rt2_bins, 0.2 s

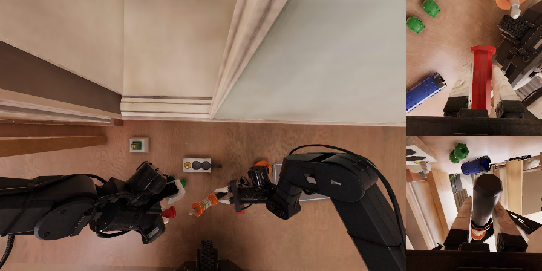R 98 -52 120, -20 92 -34, -97 -14 18, 24. L 112 126 255, -58 -24 -77, -60 -52 61, 24. Camera 357 7 605, -3 0 -100, -1 -100 0

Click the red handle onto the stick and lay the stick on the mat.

0 128 128 128 128 128 128 255 126 120 143 145 143 140 255
